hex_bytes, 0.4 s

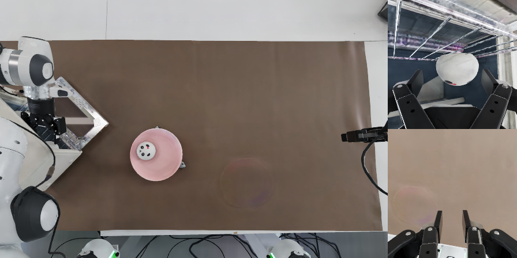R 426 570 40, -15 99 -2, 99 15 8, 29. L -539 763 38, -16 46 -88, 98 -2 -19, 82. Camera 879, 0 99 11, 100 0 0

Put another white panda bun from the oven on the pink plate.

800800800800800800ABC8038028F9800800800120
